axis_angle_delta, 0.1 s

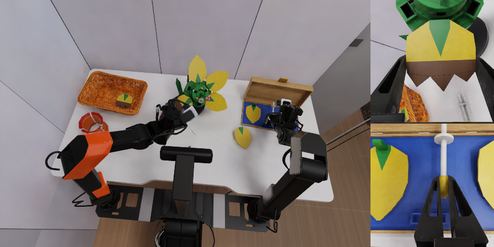R 412 -392 46, 75 -10 -65, -13 -99 -1, 9. L 325 36 201, 87 -28 -41, -49 -56 -67, 73. Camera -106 -4 889, 46 2 -89, 8 -100 1

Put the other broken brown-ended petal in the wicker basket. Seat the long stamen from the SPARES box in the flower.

right position: -0.5 2.3 2.0; rotation: 1.00 0.03 -0.07 7.4; gripper: 0.0
left position: -0.6 0.4 0.8; rotation: -0.84 0.54 0.02 1.7; gripper: 6.0
